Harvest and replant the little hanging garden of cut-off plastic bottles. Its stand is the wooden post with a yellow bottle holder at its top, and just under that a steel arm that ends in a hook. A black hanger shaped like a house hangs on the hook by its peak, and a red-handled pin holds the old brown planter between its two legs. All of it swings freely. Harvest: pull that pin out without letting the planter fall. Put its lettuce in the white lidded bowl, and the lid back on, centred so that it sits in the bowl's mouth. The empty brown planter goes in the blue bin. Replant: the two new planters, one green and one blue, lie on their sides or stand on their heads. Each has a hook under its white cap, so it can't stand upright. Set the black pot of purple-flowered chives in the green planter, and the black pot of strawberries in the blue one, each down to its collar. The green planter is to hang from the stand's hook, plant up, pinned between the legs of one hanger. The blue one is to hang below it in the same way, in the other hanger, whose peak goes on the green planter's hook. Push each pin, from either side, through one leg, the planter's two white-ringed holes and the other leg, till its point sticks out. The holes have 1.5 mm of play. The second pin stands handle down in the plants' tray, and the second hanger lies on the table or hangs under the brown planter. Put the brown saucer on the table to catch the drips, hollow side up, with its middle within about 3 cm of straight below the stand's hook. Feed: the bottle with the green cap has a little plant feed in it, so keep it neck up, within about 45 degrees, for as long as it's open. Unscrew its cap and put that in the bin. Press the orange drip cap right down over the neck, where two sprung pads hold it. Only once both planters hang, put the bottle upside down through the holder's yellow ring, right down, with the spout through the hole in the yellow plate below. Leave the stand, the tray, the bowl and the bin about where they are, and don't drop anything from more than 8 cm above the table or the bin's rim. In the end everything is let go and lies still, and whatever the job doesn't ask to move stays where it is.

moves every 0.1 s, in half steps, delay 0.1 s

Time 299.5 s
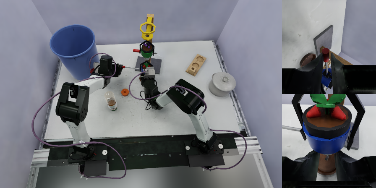C562 R504724404489504599599500511031 L465713409515560578506420560014

L518498497502498500490
L514498499
L518496497504498502490
R494502498 L518496497
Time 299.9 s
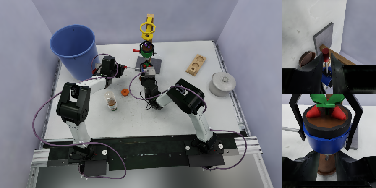C562 R504724404491504599600500509031 L468713409515560578505420560014

R492502498 L514498497
R492502498 L510498499
R492500498 L504500498
R492500498 L504500498
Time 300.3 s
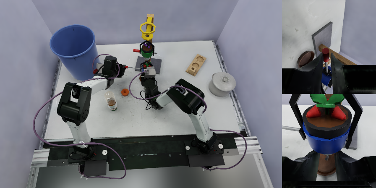C562 R504724404491504599600500509031 L469712409514560579504420560014

R494502498 L504500498
R496500498 L504500498
R496500498 L504500498
R496500498 L504500498
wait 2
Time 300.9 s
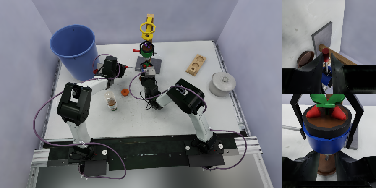C562 R504724404490504599600500510031 L470712409514559579505420559014

hold
hold
L516502497500502502490
L530502498498504502490
